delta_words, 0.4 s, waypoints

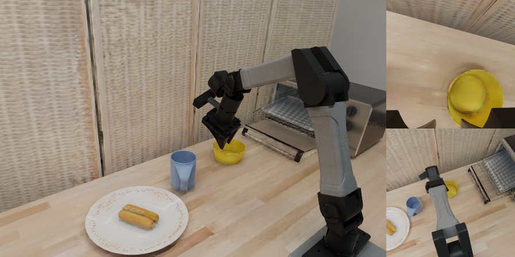R 127 464 884, -20 90 38, 63 -18 76, 37. Camera 557, 2 42 91, 100 -4 0

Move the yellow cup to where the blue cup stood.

R left 12 down 38 away 19 tipaway 1 open 1
